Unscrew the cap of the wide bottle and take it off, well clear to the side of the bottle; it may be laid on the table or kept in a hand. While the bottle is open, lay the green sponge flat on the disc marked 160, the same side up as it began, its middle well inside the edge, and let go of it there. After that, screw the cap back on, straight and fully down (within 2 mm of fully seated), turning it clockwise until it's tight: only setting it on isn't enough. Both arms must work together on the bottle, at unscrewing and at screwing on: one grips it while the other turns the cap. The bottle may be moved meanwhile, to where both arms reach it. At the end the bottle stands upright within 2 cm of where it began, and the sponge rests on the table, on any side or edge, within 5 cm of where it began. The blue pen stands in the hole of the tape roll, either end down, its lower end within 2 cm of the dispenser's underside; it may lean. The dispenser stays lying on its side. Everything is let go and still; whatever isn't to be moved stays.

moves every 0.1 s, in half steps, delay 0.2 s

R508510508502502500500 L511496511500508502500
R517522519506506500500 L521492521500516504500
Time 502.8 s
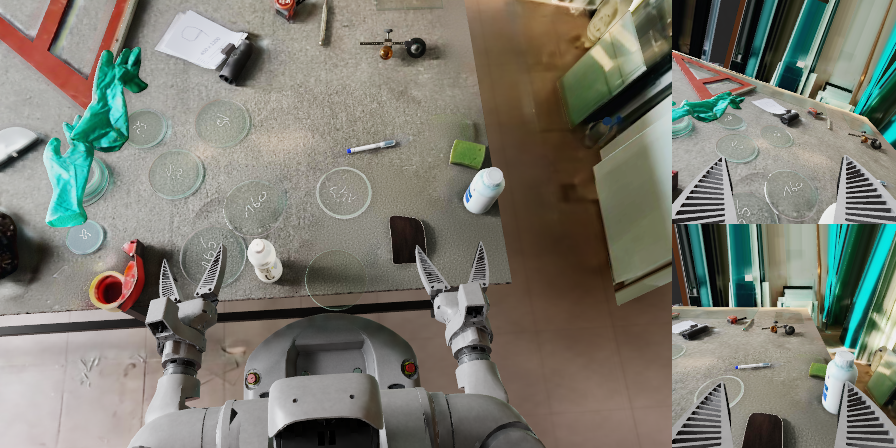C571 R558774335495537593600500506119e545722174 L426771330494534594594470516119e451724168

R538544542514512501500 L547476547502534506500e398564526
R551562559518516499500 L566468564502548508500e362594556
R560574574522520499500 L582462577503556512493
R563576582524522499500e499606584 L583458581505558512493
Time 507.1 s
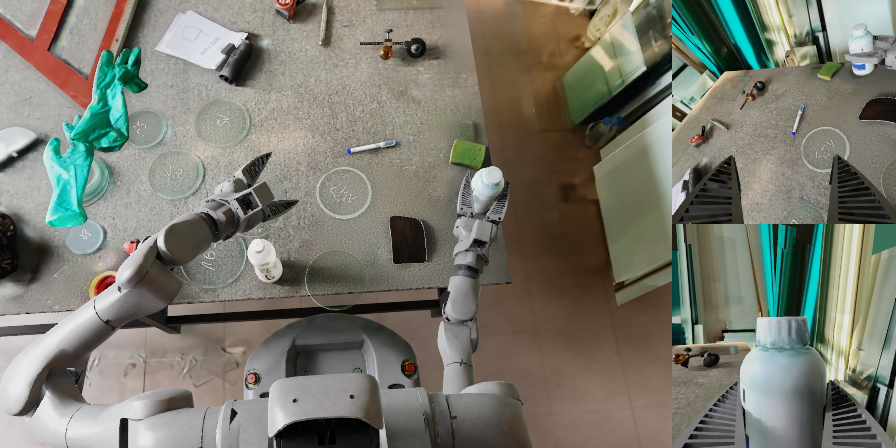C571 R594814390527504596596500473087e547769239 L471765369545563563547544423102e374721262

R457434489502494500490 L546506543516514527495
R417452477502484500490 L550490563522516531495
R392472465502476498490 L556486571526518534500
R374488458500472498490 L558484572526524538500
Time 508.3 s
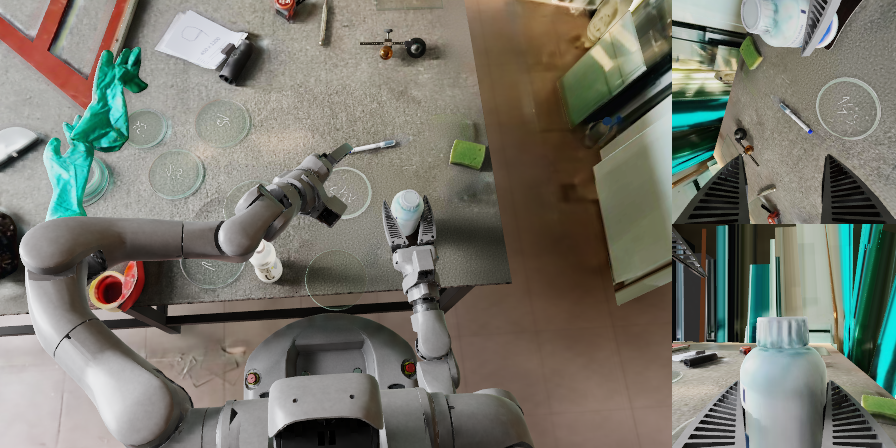C571 R537804371484504599599501516087e547762212 L501776384535571561434565462085e398685309

R429532478502486500490 L533504482507564558495
R456528491504492500490 L534512460485542549500
R472514498 L529518444469520544500
R484498503 L536516436460510538500
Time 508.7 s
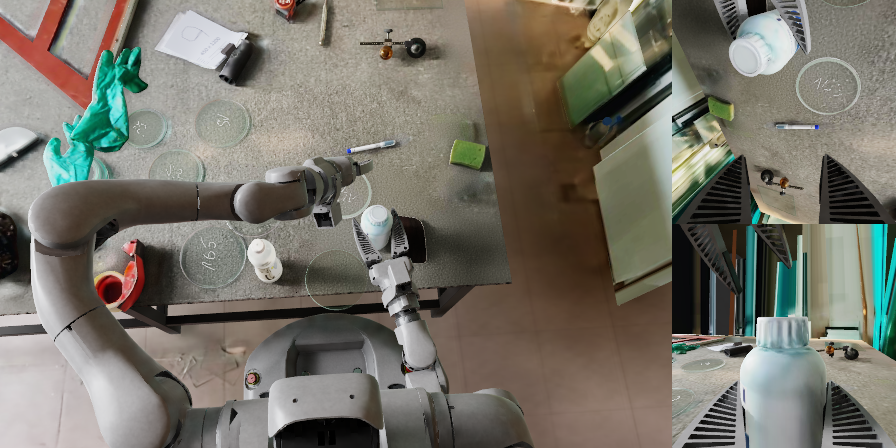C571 R521811365472505596596501528087e547762212 L509777381531581549405530509080e411669314

R488488505 L536520432456506533500
R490484505 L536520438456506527500
R490484503 L534522438459506524500
R490484503 L525518455469504516500e611514493
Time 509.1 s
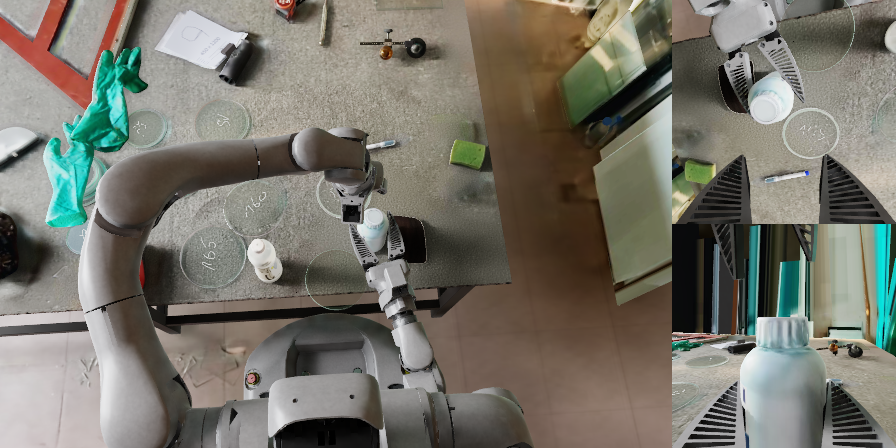C571 R519814364471505596596500529087e546763214 L516782366508598516401507510080e438664318

R490484503 L518514469479504509500e587504487
R492488504 L510496493494502504500
R496492502 L504496500
R498496502 L496498502
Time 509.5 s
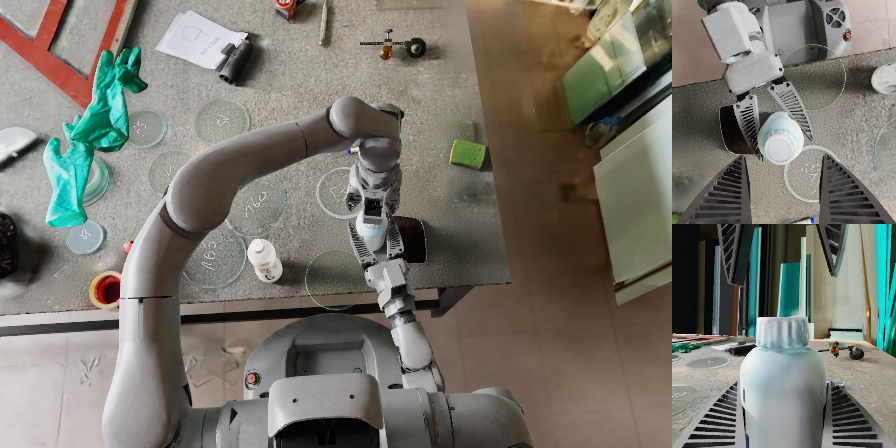C571 R518813365471504596596500529087e546763214 L520785359501600500401501512080e454667318

L496498502
L496498502
L496500502
L496500502
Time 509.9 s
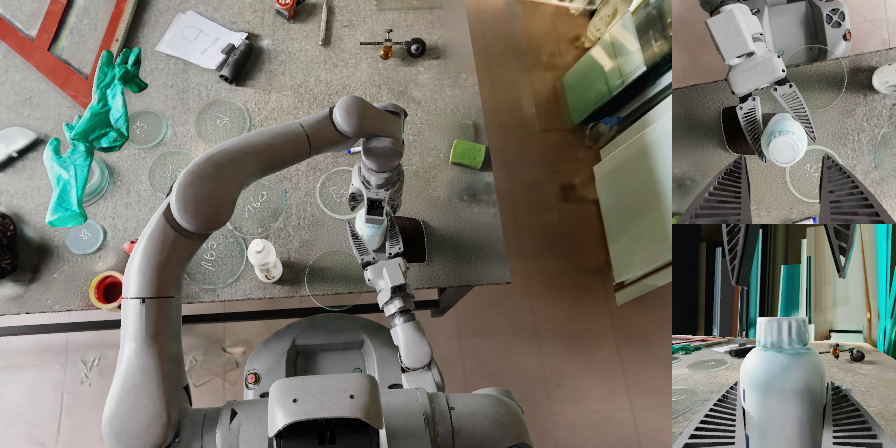C571 R518812365471503596596500529087e546763214 L520784359501600500401501512080e456667318

hold
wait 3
L500514500
L500528498
L504544498
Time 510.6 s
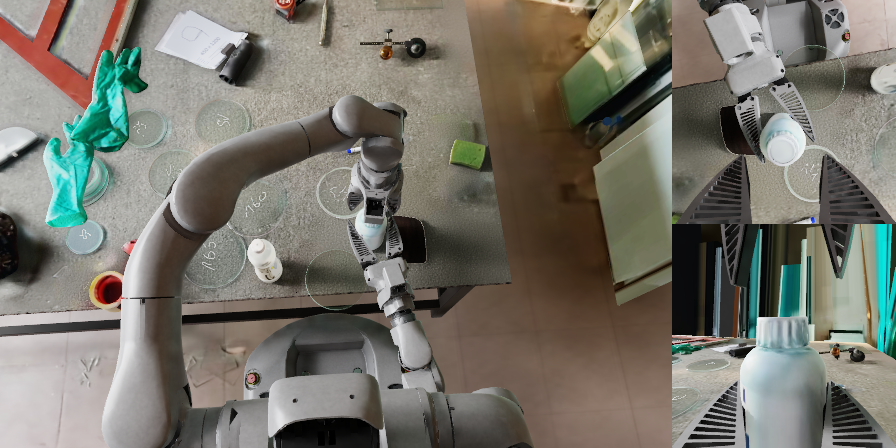C571 R518812365471503596596500529087e546763214 L519785359500600500401500512080e456667318

L504554496e528514496
L504540496e528504494
L510512501
L506504498500502500460
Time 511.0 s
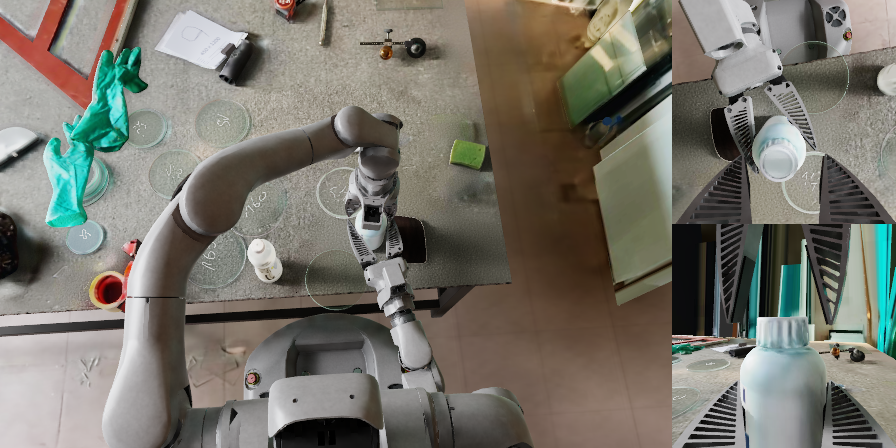C571 R518812365471503596596500529087e546763214 L519794358500600500401500511080e458670318

L504504498500502500460
L502502498500502500469
L500502498500502500486
L500502498500500500487
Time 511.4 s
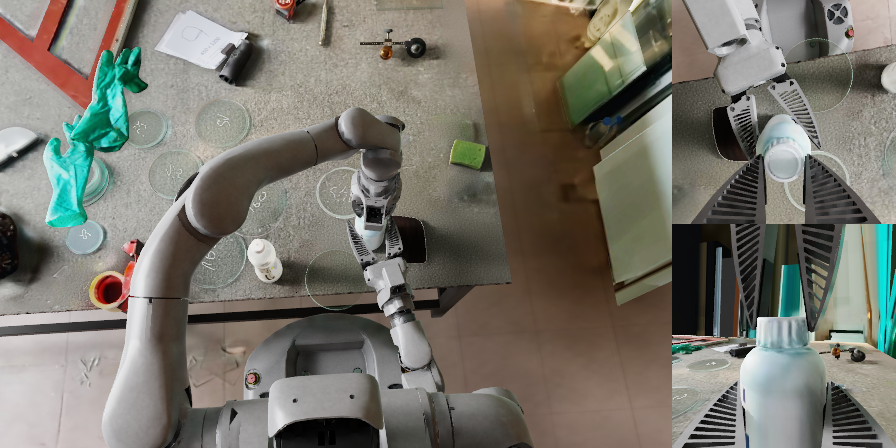C571 R518812365471503596596500530087e546763214 L520795359500600500401500511043e460670317

L500502498500500500487
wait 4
L500500498500490500490
L500500498500478500490
L500500500500456500490
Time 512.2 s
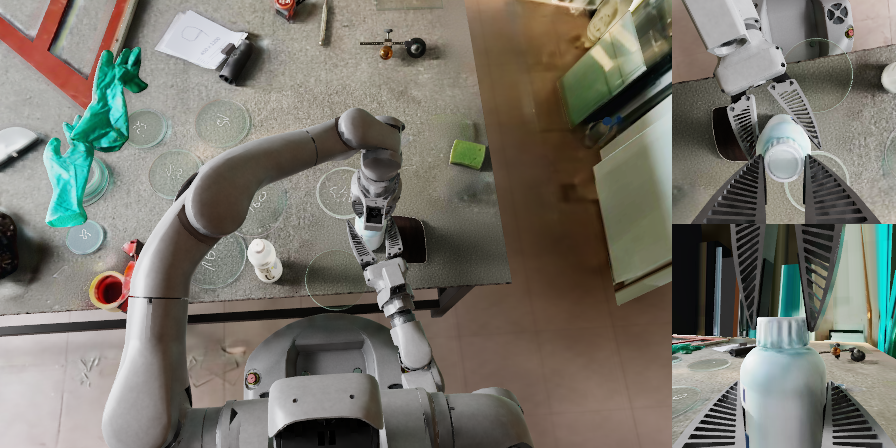C571 R518812365471503595596500530087e546763214 L520795359500600501401500510042e460670317

L500498500500442500490
L500498500500436500490
L500498500500434500490
L500498500500434500490e506480492
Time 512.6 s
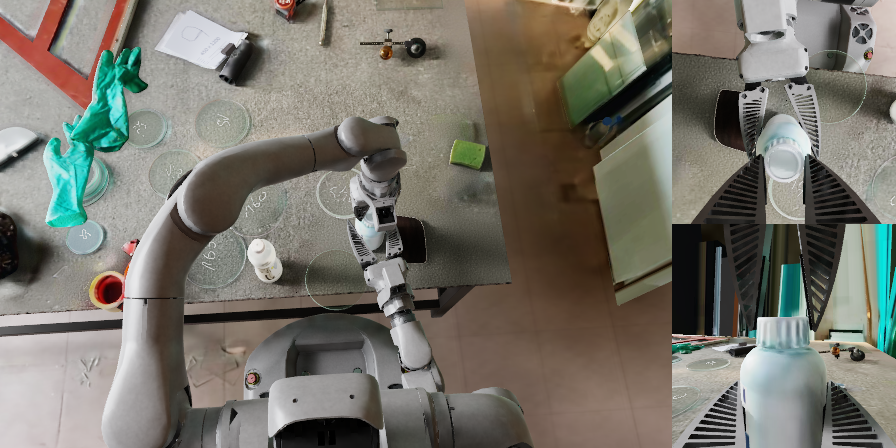C571 R518812365471503596596500529087e546763214 L519795359500600501404500472042e458667317

L502496500500434498490e510484493
L502496500502434500490
L502496500500434500490
L502498500500436500490
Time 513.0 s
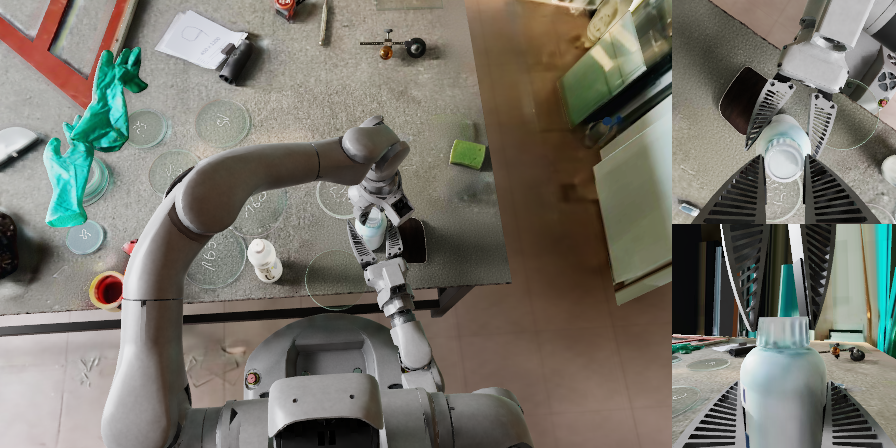C571 R518812365471503596596500529087e546763214 L519795358500600500429500430042e459665316

L502500502500436500490
L504500502502450500490
L504500502502466500490
R498508498 L504494502500484500490
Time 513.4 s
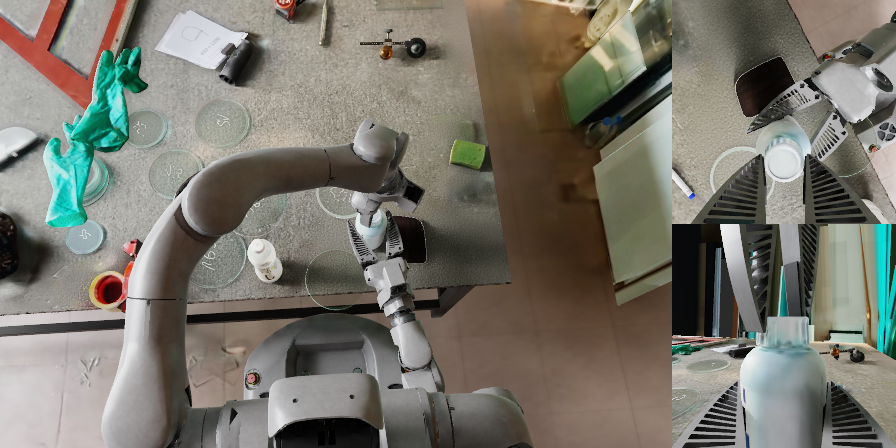C571 R518812365471503596596500529087e546763214 L519794358500600500461500408042e460666316

R498512498 L504486502e492502504
R498516500 L504472502e488494501
R498516500 L502468502
R496512498498500500533 L502470502
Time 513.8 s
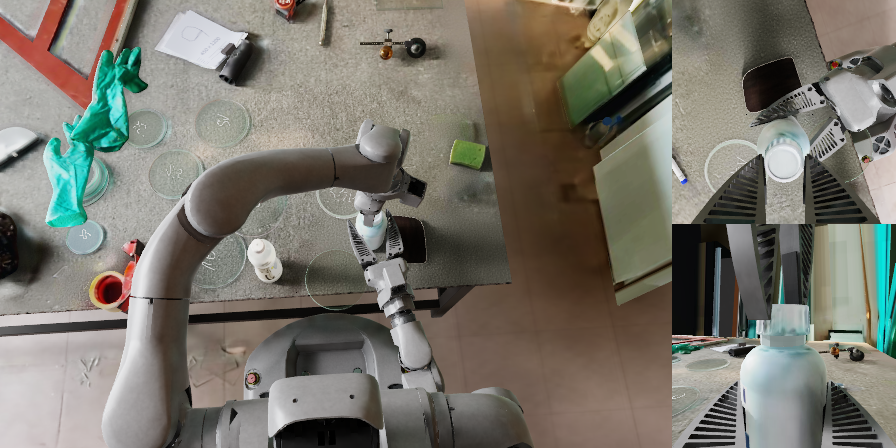C571 R518813365471503596596500529087e546763215 L519792358499600500471500404042e460666316

R498506500498500500533 L500476502
R498508498498500500527 L500486500
R498514496498500500506 L500492500
R498512496 L502496498
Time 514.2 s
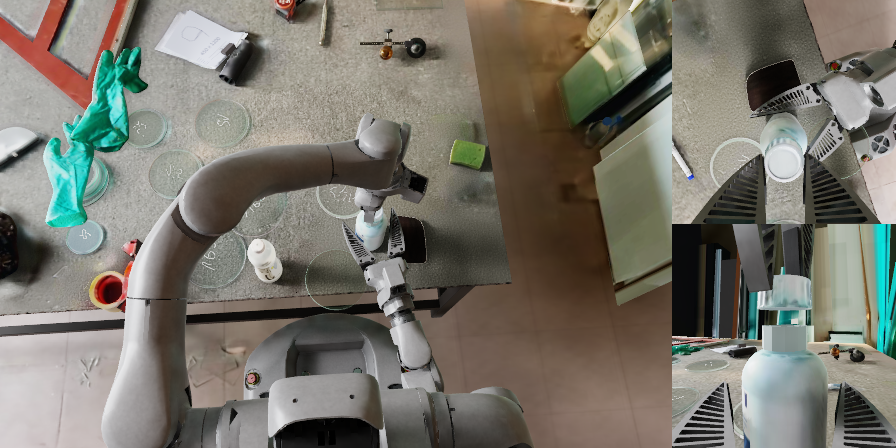C571 R518813365471502596596500529115e546763216 L519788359499600500471500404042e459664316

R498508498 L502496498
R500506498 L502496498
R500506498
R500506500
R500506500
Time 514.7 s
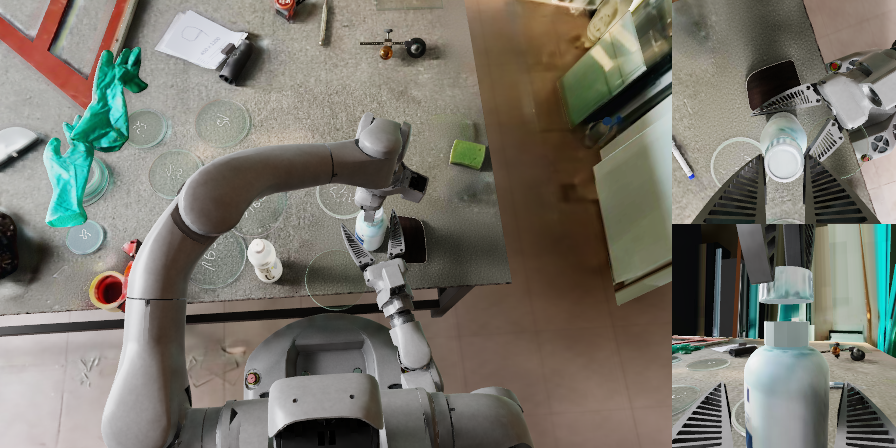C571 R518814365471502596596500529118e545763216 L519787358499600500471500404042e459664316

hold
hold
hold
R505498484 L484500501
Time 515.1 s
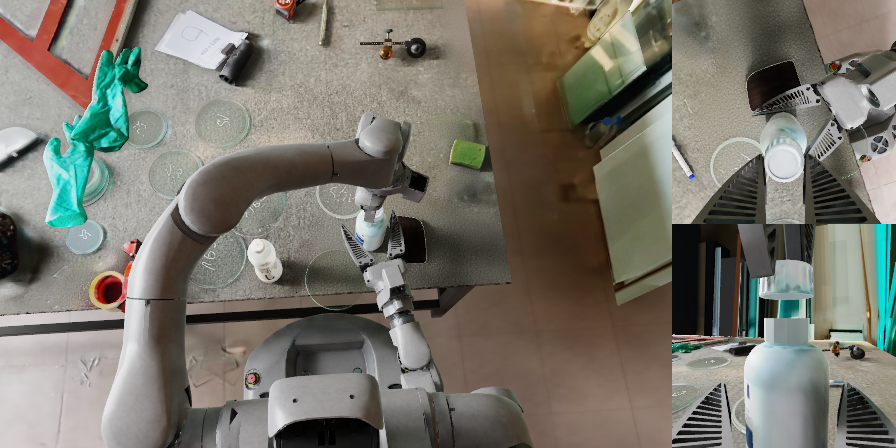C571 R518814365471503596596500529118e546763215 L519787358499600500471500404042e459664316

R510496467 L468498502
R532492438496500502500 L431496508
R551488419494498504500 L403496512502498500490
R583496427483496509500 L383492513
R604500444475494515500 L373490512500496498490
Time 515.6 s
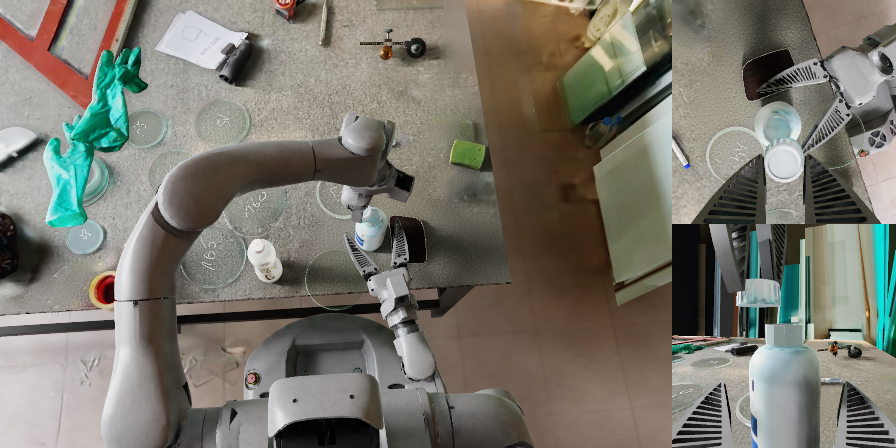C571 R523812355470504595596503529118e550759208 L507787359499600500472500404042e448661317

R607504484467498510500 L371490516e382486489
R603508518464504506500 L371490518e387492481
R589504557464514500500 L369492510500496500490
R581506585462522494500 L371490510
